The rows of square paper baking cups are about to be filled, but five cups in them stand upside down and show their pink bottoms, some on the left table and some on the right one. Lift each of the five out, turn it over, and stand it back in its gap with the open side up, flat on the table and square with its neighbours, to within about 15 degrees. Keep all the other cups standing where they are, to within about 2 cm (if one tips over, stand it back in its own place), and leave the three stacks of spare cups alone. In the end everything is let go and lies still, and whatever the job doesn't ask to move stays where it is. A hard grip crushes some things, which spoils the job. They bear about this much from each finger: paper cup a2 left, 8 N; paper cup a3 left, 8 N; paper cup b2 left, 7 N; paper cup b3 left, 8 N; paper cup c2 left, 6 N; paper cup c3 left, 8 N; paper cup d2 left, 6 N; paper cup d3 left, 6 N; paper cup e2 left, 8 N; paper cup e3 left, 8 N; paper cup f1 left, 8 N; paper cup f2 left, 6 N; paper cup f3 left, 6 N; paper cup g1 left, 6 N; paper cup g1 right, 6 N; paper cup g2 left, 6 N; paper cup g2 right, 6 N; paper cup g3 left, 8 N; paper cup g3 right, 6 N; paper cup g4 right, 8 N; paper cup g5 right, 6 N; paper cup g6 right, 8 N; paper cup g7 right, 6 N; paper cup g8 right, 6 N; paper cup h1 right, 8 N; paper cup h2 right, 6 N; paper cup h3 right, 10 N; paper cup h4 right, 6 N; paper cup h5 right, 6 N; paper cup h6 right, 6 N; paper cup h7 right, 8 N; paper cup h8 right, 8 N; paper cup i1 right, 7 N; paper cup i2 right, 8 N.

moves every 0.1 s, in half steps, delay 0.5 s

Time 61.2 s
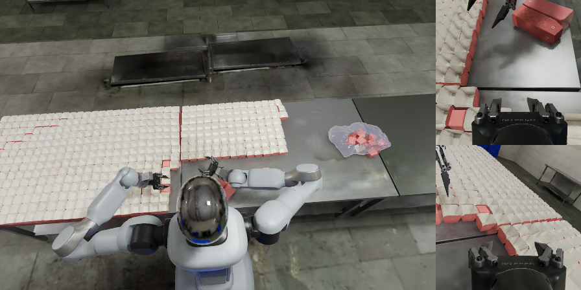C558 R472821416432544559545461581079e607752359 L427830387550582529518523404049e356753285

R484504503503504508500 L478512497498502506500
R488502503504504506500 L482510499498502504500
R492502503504504504500 L486508497498504504500
R490502501 L486508499
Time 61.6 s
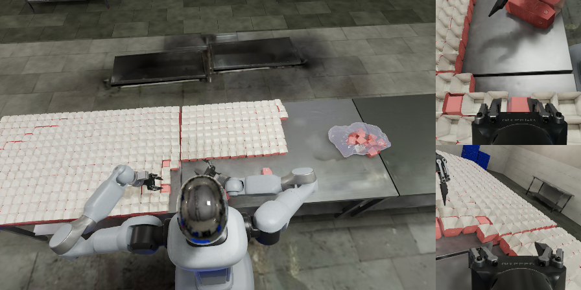C558 R468820412431534564552462576079e604759358 L419833385546586523512519403049e354750286

R492502501502502504500 L490506497498502502500
R492500503502504504500e492518493 L488508497
R492502501502504504500 L488506501500502504500
R494500502 L490506499
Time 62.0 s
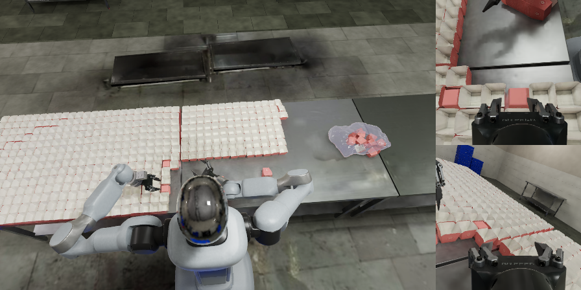C558 R464821413432529567557462573079e600764359 L414835384543588519509517402049e354751288

L496502500
hold
hold
hold
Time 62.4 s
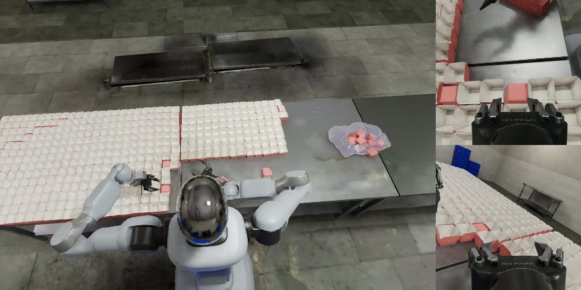C558 R463821413433526569559462572079e599766358 L412837384542589518508516402049e355751288

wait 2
L514512501
L532522500
L540532499
L534534500
L518534503
L508532505
